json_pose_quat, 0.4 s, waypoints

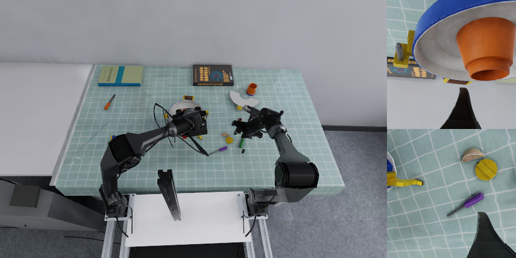R 282 -238 150, 21 27 -94, -28 -91 -32, 32. L 365 3 199, 70 11 -71, -16 99 0, 58. Camera -194 -8 968, 52 -2 -85, -1 -100 2
{"right": {"position": [0.282, -0.238, 0.150], "rotation": [0.151, -0.973, 0.156, -0.081], "gripper": 0.032}, "left": {"position": [0.365, 0.003, 0.199], "rotation": [0.383, -0.076, 0.920, 0.029], "gripper": 0.058}}

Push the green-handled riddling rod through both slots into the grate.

{"right": {"position": [0.291, -0.276, 0.072], "rotation": [-0.019, -0.972, 0.208, -0.107], "gripper": 0.033}, "left": {"position": [0.366, 0.003, 0.199]}}
